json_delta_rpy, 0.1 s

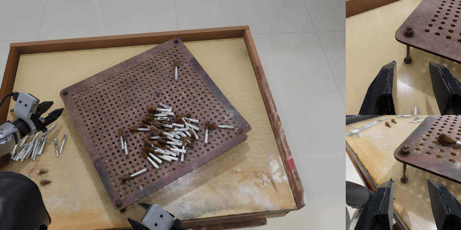R 124 -137 54, 50 80 -33, 85 -53 2, 35. L 417 116 54, 79 -49 -36, -53 -85 0, 35. Camera -49 -223 788, 52 1 -86, 1 -100 0

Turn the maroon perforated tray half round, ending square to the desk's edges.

{"right": {"grip": 0.45}, "left": {"grip": 0.45}}
